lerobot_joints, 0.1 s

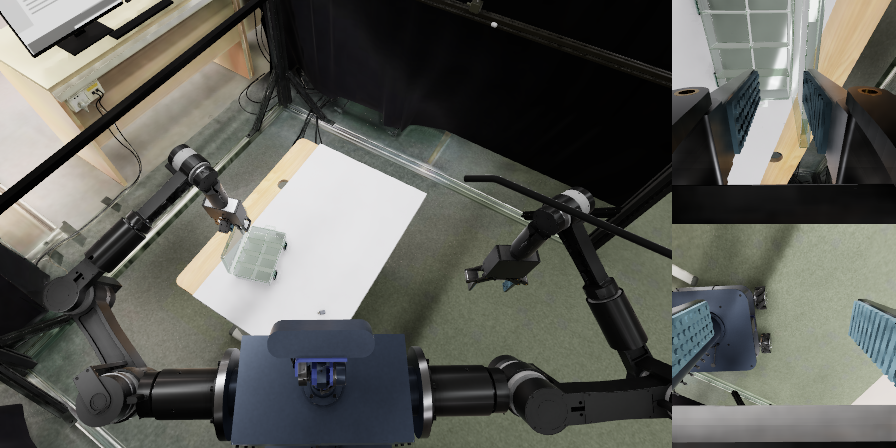R joints 30 4 -114 106 117 34, 275 -431 288, -1 1 -100, -4 -100 -1, 84. L joints -15 53 -79 88 -94 -27, 499 273 223, 18 2 -98, 25 97 7, 30. Camera -106 -17 1291, 50 -1 -87, -1 -100 1
{"right_j1.pos": 30.2, "right_j2.pos": 3.7, "right_j3.pos": -113.6, "right_j4.pos": 105.9, "right_j5.pos": 116.9, "right_j6.pos": 33.8, "right_grip.pos": 100, "left_j1.pos": -15.3, "left_j2.pos": 52.5, "left_j3.pos": -79.2, "left_j4.pos": 87.5, "left_j5.pos": -94.5, "left_j6.pos": -27.1, "left_grip.pos": 35}

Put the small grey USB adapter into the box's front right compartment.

{"right_j1.pos": 30.3, "right_j2.pos": 3.2, "right_j3.pos": -114.1, "right_j4.pos": 105.9, "right_j5.pos": 116.9, "right_j6.pos": 33.9, "right_grip.pos": 100, "left_j1.pos": -15.4, "left_j2.pos": 53.8, "left_j3.pos": -77.6, "left_j4.pos": 87.1, "left_j5.pos": -95.0, "left_j6.pos": -26.9, "left_grip.pos": 37}
